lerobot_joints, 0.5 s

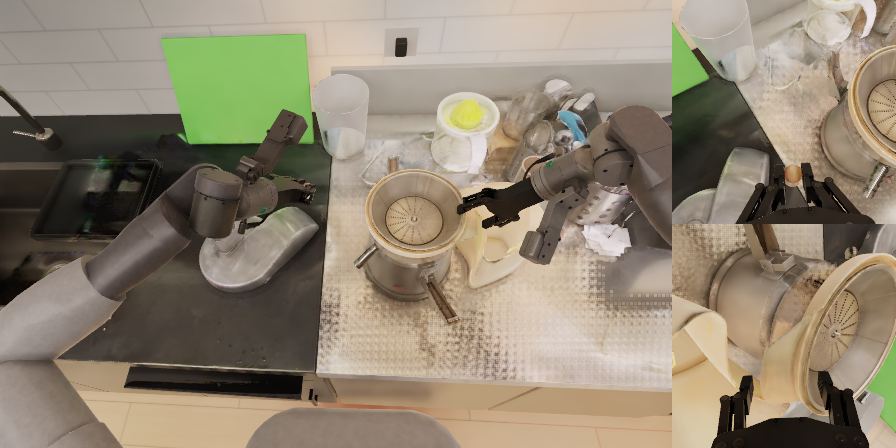R joints 100 48 -104 -66 -1 -64 44, 516 -196 236, 8 58 -81, 11 81 58, 61. L joints -93 52 79 -104 -123 51 39, 540 127 300, 63 -33 -71, -47 -88 0, 16. Camera 99 3 911, 50 9 -86, 5 -100 -7
{"right_j1.pos": 100.2, "right_j2.pos": 48.3, "right_j3.pos": -103.7, "right_j4.pos": -65.9, "right_j5.pos": -0.5, "right_j6.pos": -64.5, "right_j7.pos": 43.6, "right_grip.pos": 85, "left_j1.pos": -92.7, "left_j2.pos": 52.3, "left_j3.pos": 79.4, "left_j4.pos": -103.5, "left_j5.pos": -122.6, "left_j6.pos": 50.9, "left_j7.pos": 39.4, "left_grip.pos": 23}

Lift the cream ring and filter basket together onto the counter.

{"right_j1.pos": 98.5, "right_j2.pos": 47.6, "right_j3.pos": -102.9, "right_j4.pos": -66.1, "right_j5.pos": -2.8, "right_j6.pos": -63.4, "right_j7.pos": 41.8, "right_grip.pos": 85, "left_j1.pos": -92.7, "left_j2.pos": 52.3, "left_j3.pos": 79.4, "left_j4.pos": -103.5, "left_j5.pos": -122.6, "left_j6.pos": 50.9, "left_j7.pos": 39.4, "left_grip.pos": 0}
